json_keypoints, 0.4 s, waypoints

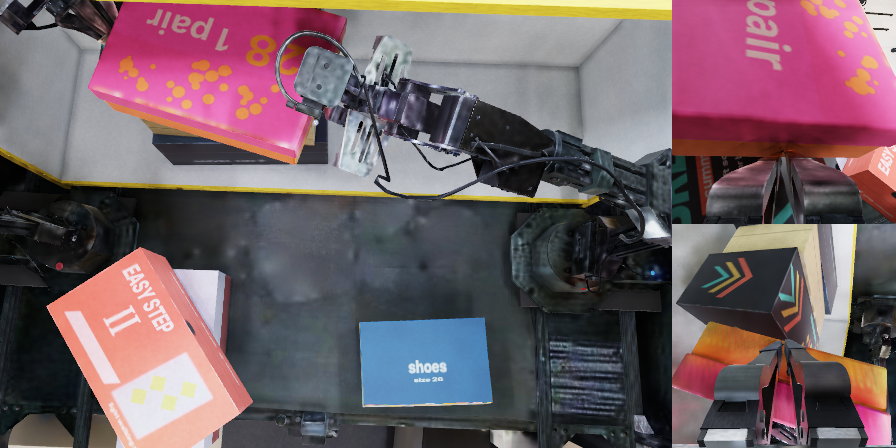R 132 -10 408, 43 57 -70, -90 31 -30, 0. L 193 251 425, -41 -64 -65, -91 31 27, 0. Camera -147 -29 989, 20 1 -98, 4 -100 0
{"right": {"points": [80.3, -78.5, 492.5, 140.6, -13.0, 411.3, 122.5, -6.9, 405.3]}, "left": {"points": [242.3, 327.9, 502.2, 184.0, 253.6, 427.4, 202.3, 247.5, 422.0]}}

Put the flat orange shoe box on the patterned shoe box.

{"right": {"points": [156.2, -44.7, 495.6, 200.7, 36.9, 418.9, 181.6, 39.8, 413.6]}, "left": {"points": [274.9, 348.5, 499.1, 222.8, 267.8, 426.5, 241.5, 263.4, 420.8]}}
